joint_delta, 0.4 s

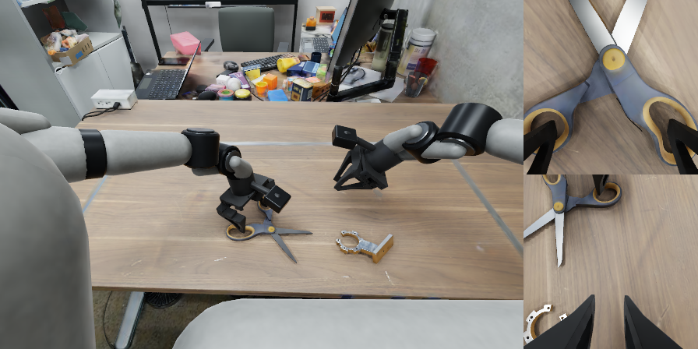R joints -41 68 -50 -123 28 29 -45, 455 -111 108, 10 58 -81, 99 -17 0, 23. L joints -58 46 -77 -102 -8 9 -62, 425 84 22, -14 -20 -97, -82 57 0, 89. Torso joints 678. Base. Camera 62 60 535, 70 0 -72, 1 -100 0

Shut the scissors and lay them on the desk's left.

R500500500500500500500501 L511493500512492497507501 B500500500
